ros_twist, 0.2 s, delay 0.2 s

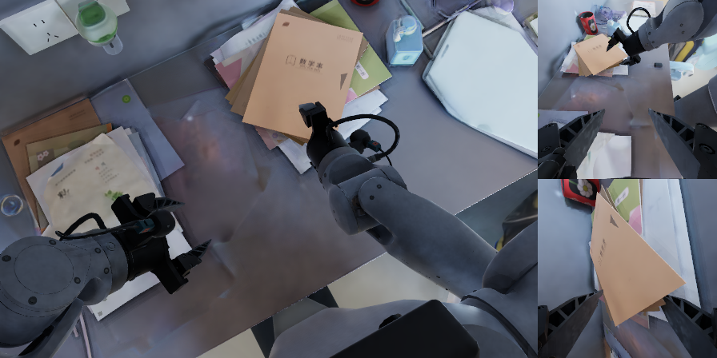R 350 -177 63, 75 -7 -66, -66 6 -75, 74. L 253 83 199, 10 -60 -79, -99 -16 0, 66. Camera 133 17 837, 20 -11 -97, -47 -88 0

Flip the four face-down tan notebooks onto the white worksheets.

right_twist: {linear: {x: -0.049, y: 0.000, z: -0.012}, angular: {x: 0.00, y: 0.00, z: 0.00}}
right_gripper: {position: 0.074}
left_twist: {linear: {x: 0.000, y: 0.000, z: 0.000}, angular: {x: 0.00, y: 0.00, z: 0.00}}
left_gripper: {position: 0.067}
